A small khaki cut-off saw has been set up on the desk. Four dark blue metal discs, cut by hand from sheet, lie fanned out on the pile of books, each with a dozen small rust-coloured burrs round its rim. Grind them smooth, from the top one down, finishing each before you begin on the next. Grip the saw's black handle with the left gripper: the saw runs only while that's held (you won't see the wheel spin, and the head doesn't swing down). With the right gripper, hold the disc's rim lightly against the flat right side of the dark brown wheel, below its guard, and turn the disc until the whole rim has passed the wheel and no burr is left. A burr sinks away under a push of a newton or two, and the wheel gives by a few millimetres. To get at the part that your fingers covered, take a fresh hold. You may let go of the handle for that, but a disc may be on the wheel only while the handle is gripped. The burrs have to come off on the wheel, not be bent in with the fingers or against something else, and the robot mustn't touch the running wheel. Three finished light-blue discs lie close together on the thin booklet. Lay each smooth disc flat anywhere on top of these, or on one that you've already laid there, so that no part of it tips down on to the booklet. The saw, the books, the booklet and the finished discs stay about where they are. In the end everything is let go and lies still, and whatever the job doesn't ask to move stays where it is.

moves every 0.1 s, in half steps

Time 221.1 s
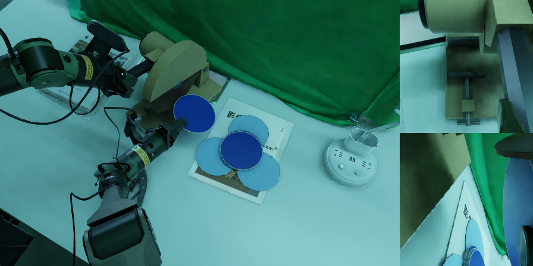C562 R493685355565521573530405500003 L461645359542576550576501435024

R522492486 L505502504
R517494493 L505502504
R511496496 L505502504
R510496497 L505502504
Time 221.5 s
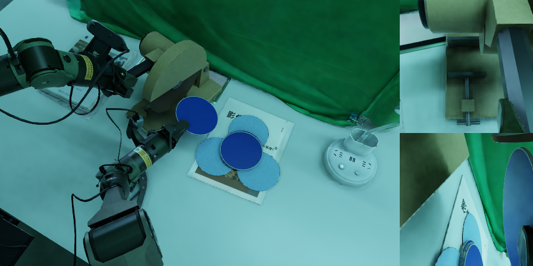C562 R494684353565521573530405501003 L461645359542576550576501435024

R508496498 L505502504
R509496500 L505504504
R507496501 L505504504
R504500500 L505502504
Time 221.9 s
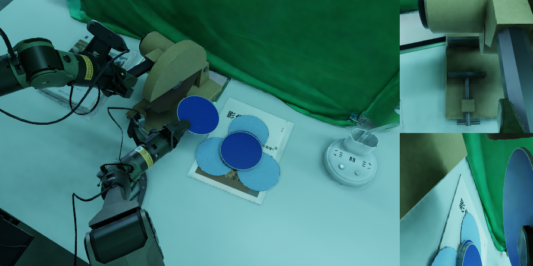C562 R495684353565521573531405501003 L461645359542576550576501435024

L505502504
L505502504
L505502504
L504502503
L504502503
R506500499506500506498 L505502504
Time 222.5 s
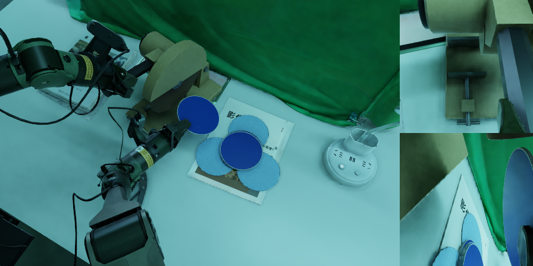C562 R496684353565522573532405500003 L461645359542576550576501435024

R511498499514498513498 L505504504
R523498501531496531498 L504502503500500500533
R531494503543494545498 L504502503500500500533
R539494504554494562498 L504502503500500500526
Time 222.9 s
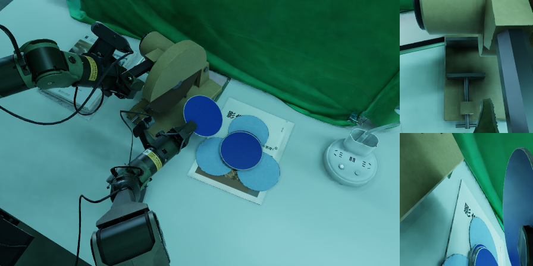C562 R500685353560522577549414486003 L463647360542576549575501434051

R540492503560494572498 L496494500502500499507
R541494500559494584498 L490480494
R540494499558494589498 L486474487
R539496497553496594498 L475456475
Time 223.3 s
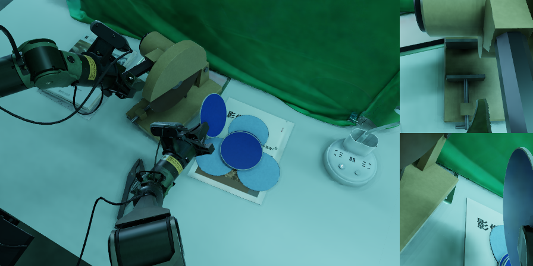C562 R507685353550522584581454464003 L462645360543575550575501434055

R538496495552498595498 L466442464
R539498492546502598498 L457434455
R541500487543504600498 L454434452
R541502482539506602498 L458448461
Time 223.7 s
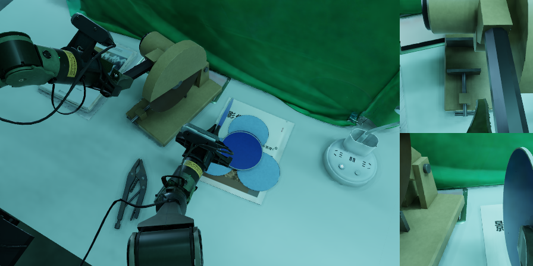C562 R513685351541524588590506456003 L458636354544575550575500434055

R541506480537508601498 L466464471
R539510476532510601498 L477480483
R539512472529514603498 L484492488
R538516466524518603498 L488496491
